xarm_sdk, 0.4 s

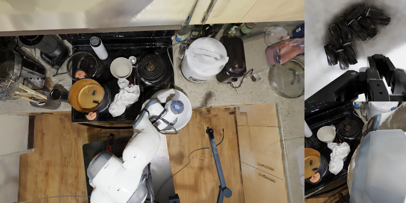R 330 -363 85, 6 1 -100, 29 -96 0, 16. Camera 261 -240 1250, 12 -2 -99, -19 -98 0
arm.set_servo_cartesian([329.9, -363.0, 85.2, 179.8, -3.5, 16.8])
arm.set_gripper_position(156)

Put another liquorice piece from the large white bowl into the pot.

arm.set_servo_cartesian([329.3, -363.4, 87.1, 179.4, -3.4, 17.1])
arm.set_gripper_position(154)
